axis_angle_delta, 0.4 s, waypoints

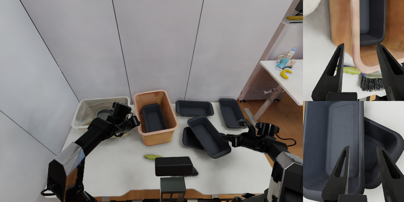R 294 -336 134, 65 45 -61, 32 -89 -32, 38. L 335 136 204, 55 -37 -75, 13 -85 51, 44. Camera -83 43 815, 69 1 -72, -2 -100 -3

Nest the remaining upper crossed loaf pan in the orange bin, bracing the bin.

right position: 1.1 1.3 -2.6; rotation: -0.88 -0.36 0.31 0.1; gripper: 3.3
left position: 1.7 -0.6 -2.6; rotation: 0.73 0.69 0.03 0.8; gripper: 3.8
